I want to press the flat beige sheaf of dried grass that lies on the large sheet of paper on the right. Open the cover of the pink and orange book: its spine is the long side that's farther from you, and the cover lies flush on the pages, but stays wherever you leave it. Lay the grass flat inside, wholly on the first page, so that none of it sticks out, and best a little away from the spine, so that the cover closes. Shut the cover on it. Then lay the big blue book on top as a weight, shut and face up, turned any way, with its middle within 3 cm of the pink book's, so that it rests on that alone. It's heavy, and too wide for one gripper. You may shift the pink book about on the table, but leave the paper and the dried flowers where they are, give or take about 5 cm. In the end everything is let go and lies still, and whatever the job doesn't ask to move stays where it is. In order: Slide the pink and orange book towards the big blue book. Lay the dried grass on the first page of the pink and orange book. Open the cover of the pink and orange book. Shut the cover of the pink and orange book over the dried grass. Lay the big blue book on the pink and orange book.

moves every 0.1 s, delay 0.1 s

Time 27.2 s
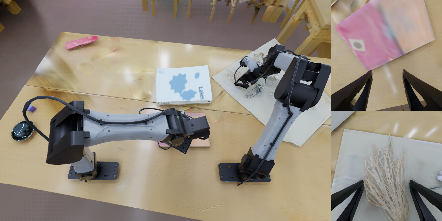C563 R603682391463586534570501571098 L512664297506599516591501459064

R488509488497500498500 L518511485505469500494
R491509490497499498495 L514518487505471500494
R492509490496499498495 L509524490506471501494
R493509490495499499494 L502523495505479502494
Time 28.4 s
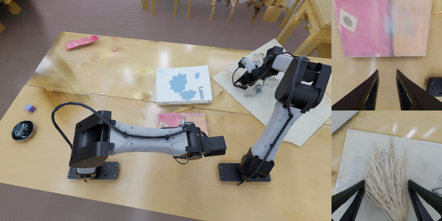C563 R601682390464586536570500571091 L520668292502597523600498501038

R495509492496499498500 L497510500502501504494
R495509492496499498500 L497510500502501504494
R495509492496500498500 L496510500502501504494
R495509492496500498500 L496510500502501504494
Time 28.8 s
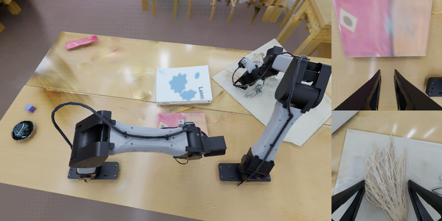C563 R601682390464586536570500571091 L520668292502597523600497501029

R495509492496499498500 L497510500502501504494
R495509492496499498500 L497510500502501504494
R495509492496499498500 L496510500502501504494
R495509492496500498500 L496510500502501504494
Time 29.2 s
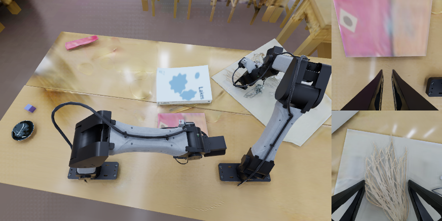C563 R601682390464586536570500571091 L520668292502597523600497501020

R495509492496500498500 L497510500502501504494
R495509492496499498500 L496510500502501504494
R495509492496499498500 L496510500502501504495
R495509492496499498500 L497510500502501504495
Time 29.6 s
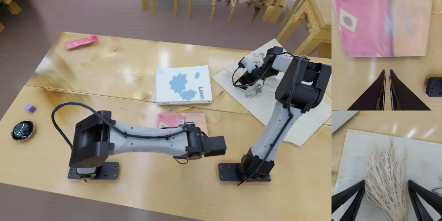C563 R601682390464586536570500571091 L520668292502597523600497501011

R495509492496500498500 L496510500502501504495
R495509492496500498500 L497510500502501504495
R495509492496499498500 L496510500502501504500
R495509492496499498500 L496510500502501504500
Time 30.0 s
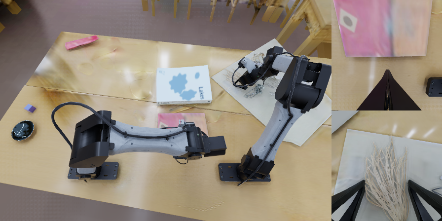C563 R601682390464586536570500571091 L520668292502597523600497501000

R495509492496499498500 L497510500502501504500
R495509492496499498500 L496510500502501504500
R495509492495499498500 L496510500502501504500
R495509492496499498500 L496510500502501504500
R495509492495500498500 L497510500502501504500
R495509492495499498500 L496510500502501504500
R495504492496499498500 L497509500502501504500
R495499491496499498500 L497509499502501504500
R495488491495499498500 L497509499501501504500
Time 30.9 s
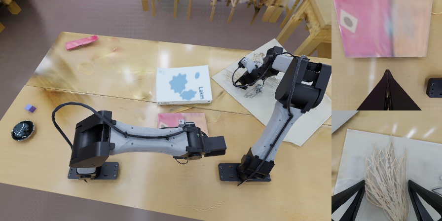C563 R601682390464586536570500571091 L520668292502597524600498501000

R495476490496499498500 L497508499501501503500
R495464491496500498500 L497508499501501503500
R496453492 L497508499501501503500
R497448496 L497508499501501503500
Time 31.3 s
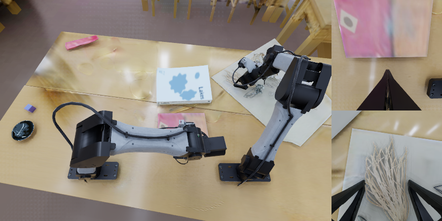C563 R600679388464588532570503571091 L520668292501597524600498501000

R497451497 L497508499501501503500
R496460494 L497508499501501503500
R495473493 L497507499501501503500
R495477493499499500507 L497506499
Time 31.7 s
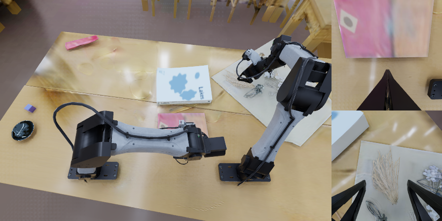C563 R600668389465588533570501571088 L520669292501597524600499501000

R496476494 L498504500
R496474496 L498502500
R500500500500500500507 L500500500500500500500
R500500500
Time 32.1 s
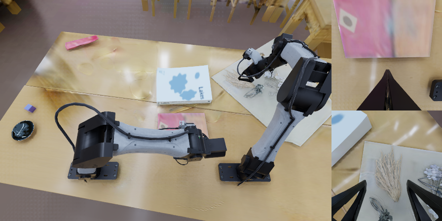C563 R600666387465588531570503571085 L520670292500597525600500501000

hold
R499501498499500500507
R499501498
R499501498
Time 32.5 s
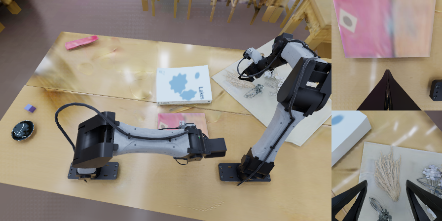C563 R600666388465588532570503571082 L520670292500597525600500501000

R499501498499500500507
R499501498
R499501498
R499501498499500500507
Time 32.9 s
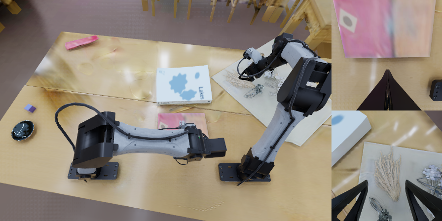C563 R600666388465588532570503571079 L520670292500597525600500501000

R499501498
R499501498
R499501498499500500507
R499501498
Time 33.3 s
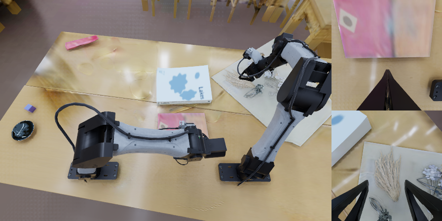C563 R600666388465588532570502571077 L520670292500597525600500501000

R499501498
R499501498499500500507
R499501499
R499501499
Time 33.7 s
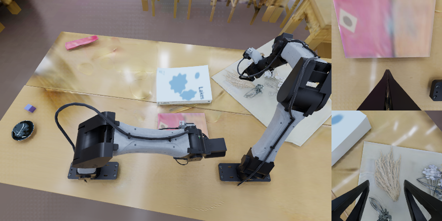C563 R600666388465588532570502571073 L520670292500597525600500501000

R499501499499500501507
hold
R499501499
hold
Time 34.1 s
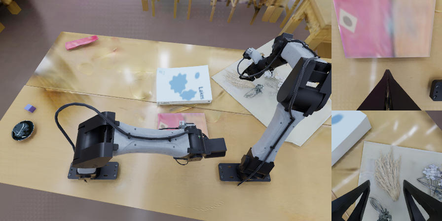C563 R600666387465588531570503571070 L520670292500597525600500501000

hold
R497506499501500499514
R495512498503501498508
R494516497504502497512
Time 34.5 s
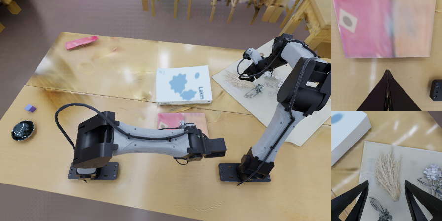C563 R600668387465589530570504571079 L520670292500597525600500501000

R494511501507503495507
R498500509510503493512
R500495513512503493508
R502497513511503494507
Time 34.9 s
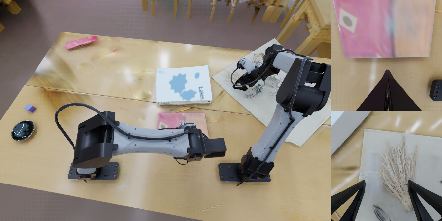C563 R596677382466590529571504570092 L520670292500597525600500501000

R503502510509503495500
R504505509507502496500
R504506509506502496500
R506504511505501497500
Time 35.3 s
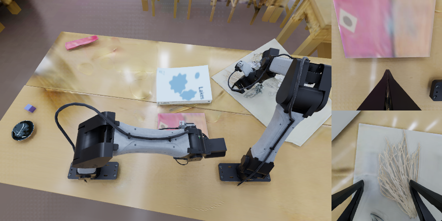C563 R596681383470590532572500569097 L520670292500597525600500501000

R507506510503501498500
R510506512
R514505515
R512505513
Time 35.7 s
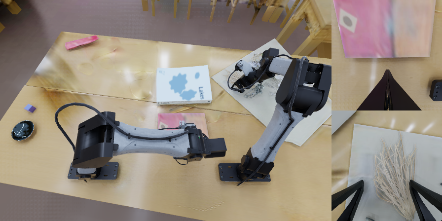C563 R597682385471589535573497569097 L520670292500597525600500501000

R512506509
R513506507
R514506508
R512506506
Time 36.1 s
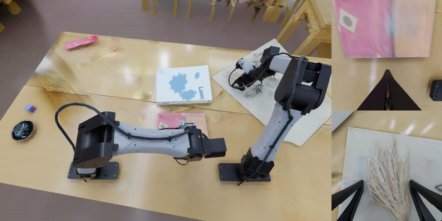C563 R599682388470589535573498569097 L520670292500597525600500501000

R511508504498500499500
R511510503496500500500
R511512502494500502500
R510514499493501503500
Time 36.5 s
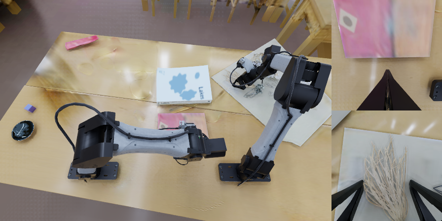C563 R600682390468589533573500568097 L520670292500597525600500501000

R508513497494500502500
R504513493495500501500
R502513492495500501500
R502513492495501501500
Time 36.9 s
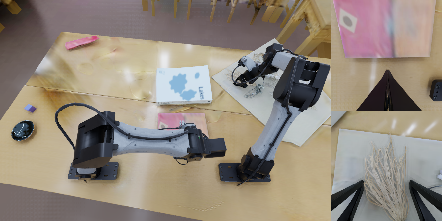C563 R602682392467589533573501569097 L520670292500597525600500501000

R502513492495501501500
R502513492495501501500
R502513492495501501500
R502513492495501501500
R502513492496501501500
R502513492496501501500
R502513492496501500500
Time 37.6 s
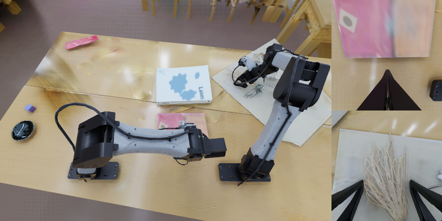C563 R602682392467589533573502569097 L520670292500597525600500501000

R502513492496501500500
R499513492498501498500
R496514492500501495500
R496514492499501496500
R499513492498501496500
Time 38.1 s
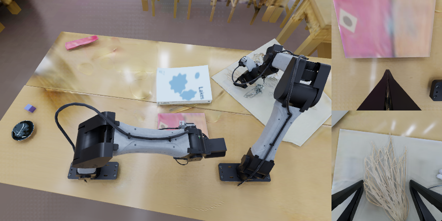C563 R602682391467588535573500568097 L520670292500597525600500501000

R499513492496500496500
R498513492496500496500
R498513491496499497500
R498513491496499496500
R498513491496499496500
R498513491496499496500
R498513492495499498500
R498512492494499499500
R499512493495499499495
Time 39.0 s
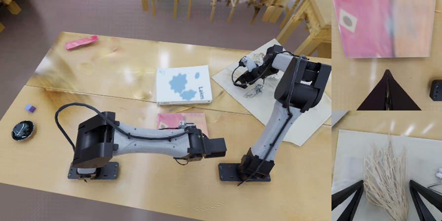C563 R602682391467588536574500567097 L520670292500597525600500501000

R499512494495499498495
R499512493496499498494
R499512493496499498494
R499512493496499498494
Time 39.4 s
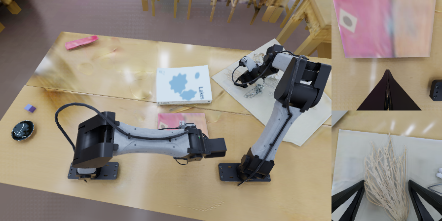C563 R602682391467588535574501567092 L520670292500597525600500501000

R499512493496499498495
R499512493496499498495
R499512493496499498507
R499512493496499498500
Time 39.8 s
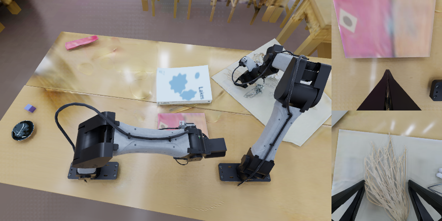C563 R602682391467588535574501567091 L520670292500597525600500501000

R498512493496499499500
R498512493496499499500
R498512493496499499500
R499512493496499499500
R499512493496499499500
R499511494496499499500
R498511493496499499500
R498512493496499499500
R499512493496499499500
R498512493496499499500
R498506496497499499500
R498501498498499499500
R498496500499499499500
R498490502500499500500
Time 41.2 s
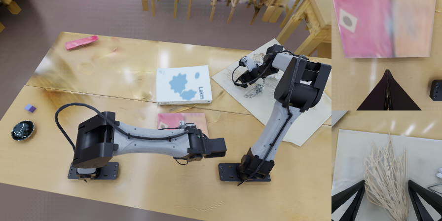C563 R602682391467588535574501567091 L520670292500597525600500501000

R498480503
R498470505
R498460508
R498452511504499500500
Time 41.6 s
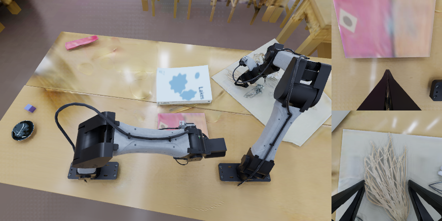C563 R602680390467589531574504567091 L520670292500597525600500501000

R497448510504499500500
R496446507504499500500
R496445504504499500500
R495443502504499501500
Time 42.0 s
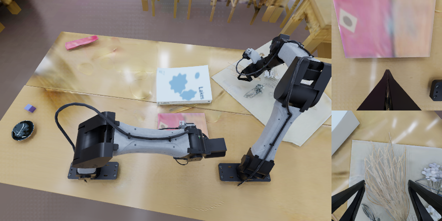C563 R603670392467589530574504567091 L520670292500597525600500501000

R495452502505499500500
R496462503506499500500
R495471503506499500500
R496471505507499500500
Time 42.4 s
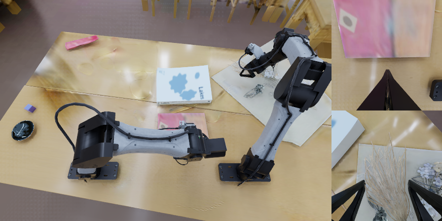C563 R603665391466590528574507567091 L520670292500597525600500501000

R497470507508499499500
R497470508509499499500
R498470509509499499500
R498470510509499499500
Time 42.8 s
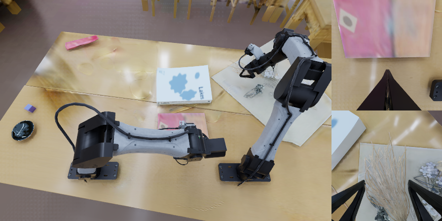C563 R602665391466590527574508567091 L520670292500597525600500501000

R498470510509499499500
R498470510509499499500
R498470510510499499500
R498471510509499499500
R498471510509499499500
R498471510510499499500
R498471511510499499500
R498471511510499499500
R498471510509499499500
R498471510509499499500
R498471510510499499500
R498471511510499499500
R498471510510499499500
R498471510509499499500
R498471510509499499500
R498471510509499499500
R498471511510499499500
R496464504510498499500 L500510500
R494458497510496499500 L500520499
R492453489510494499500 L500528499
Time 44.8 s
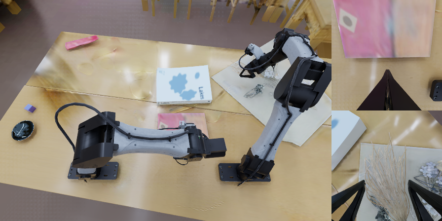C563 R602664390466590526574508567091 L520670292500597525600500501000

R490450483510493499500 L502532500500501500500
R489453479509492499500 L504528503
R488460476509492500500 L506523506
R487468473508491501500 L506515512
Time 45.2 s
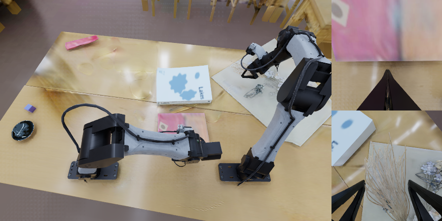C563 R600658384465590525570507571091 L518679291497597524600503501000

R487472471508490501500 L506510518
R487473472509490501500 L505506522
R488472472510490501500 L503504524
R488473472511490501500 L503498521501501500500
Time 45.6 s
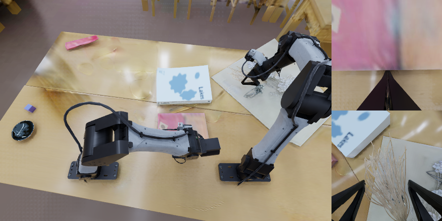C563 R596657372463591520564509577091 L519681295499597524600501500000

R487473473511490501500 L503493521
R487475473511490501500 L504486524506500500500
R487476474510490501500 L503481526509499499500
R487478473510490501500 L503475526512499499500
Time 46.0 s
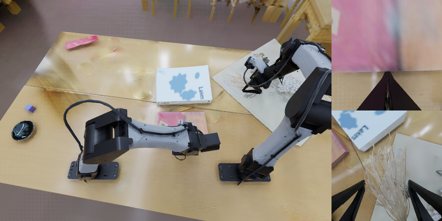C563 R593655361461590518557508582091 L519680297498597522600502499000

R487479472509490501500 L503471529516499498500
R487481471509490501500 L503463533521499498500
R487483471509490502500 L503457536524499497500
R487486471508490502500 L504450540527499497500
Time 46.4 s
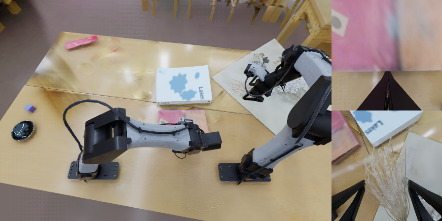C563 R590654351459590516549507587091 L519677300497595530600504498000

R487489471508490502500 L504447543528499496500
R487490473508491502500 L504446549529499496500
R487491473508491502500 L503447553529499497500
R489489482508493501500 L502455546524499497500
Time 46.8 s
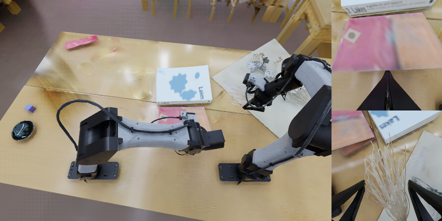C563 R588656340457589512542508591091 L520667307498588547600503498000

R490490484508493501500 L501458550523498497500
R490491484508494501500 L501460552521498497500
R490492483507494502500 L503461548519499496500
R491492483507494501500 L505462550518500495500
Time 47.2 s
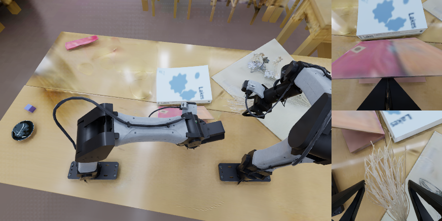C563 R585657334456589510536507593091 L519660319497578562600505499000

R491492483508494501500 L506464551517501495500
R490493482507494501500 L507466552516501495500
R490493481507494501500 L507470553515500495500
R490494482506494501500 L507473552514501495500
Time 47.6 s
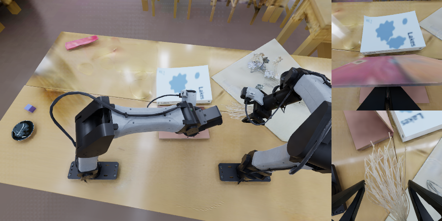C563 R584658327455589508531506595091 L519655333496571570600506499000

R491495482506495501500 L508476549513501495500
R493493487506496501500 L508480539511501495500
R495492493506498501500 L508484533509500496500
R496491498506498501500 L508488529508500496500
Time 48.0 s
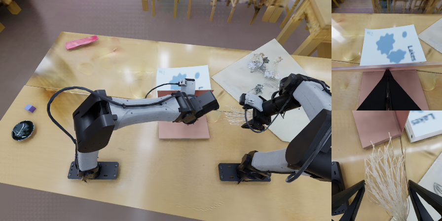C563 R582659322455589507526506596091 L519652344498566575600504499000

R496491500505499501500 L508491528507500497500
R496491500505499501500 L507493527506500497500
R496491500505500501500 L507493525506499497500
R496491501505500501500 L507492522505499496500
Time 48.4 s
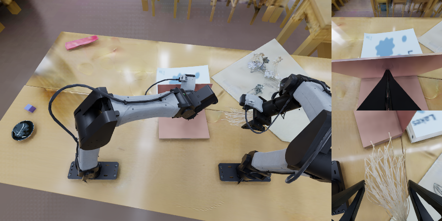C563 R582659322454589507525505597091 L519652350498564577600504498000

R496491501505500501500 L507492520505499496500
R496491501505500501500 L506492519505500496500
R496491501505500501500 L506492520505500496500
R496491501505500501500 L506493518504499496500
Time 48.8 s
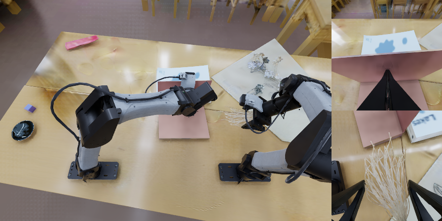C563 R582659322455589507525505597091 L519653353498563578600504498000

R496492500504500501500 L506494514504499496500
R497495500503500502500 L507494511503499496500
R498498500 L506493510503500496500
L506493510503500496500
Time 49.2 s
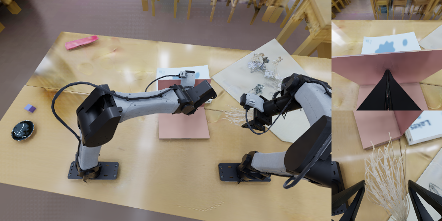C563 R581657322455588510525502597091 L519653355498563578600504499000

L506493509503500496500
L506493509503499496500
L505493509503499496500
L505493509503499496500
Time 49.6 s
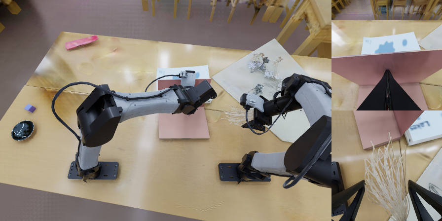C563 R581657322454588511525501597091 L519653355499563578600504498000

L505493509503499496500
L505493509503499496500
L505493509503499496500
L505494508503499496500
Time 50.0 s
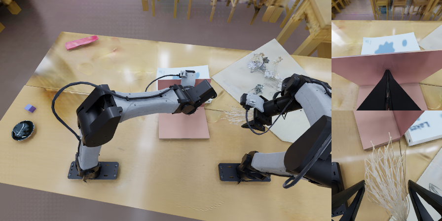C563 R581657322453588511525501597091 L520652355499562578600504498000

L504496506502500497500
L502498503
L501499502
hold
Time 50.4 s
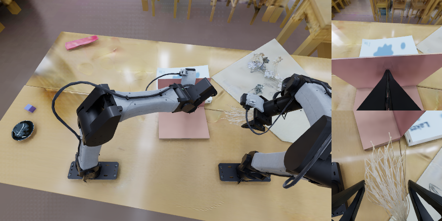C563 R581657322453588511525501597091 L521651357500561579600501499000

hold
hold
R499500500 L494494488
R498500500 L488488475
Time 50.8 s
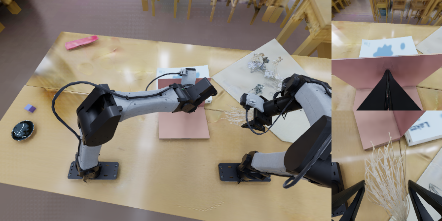C563 R581657322453588511525501597091 L521651357501561580600501499000

R497500500 L486488475
R487502499500498500500 L477483475498501495507
R478502499500497499500 L469483479496503490507
R469503500501496499500 L458489483491505486509
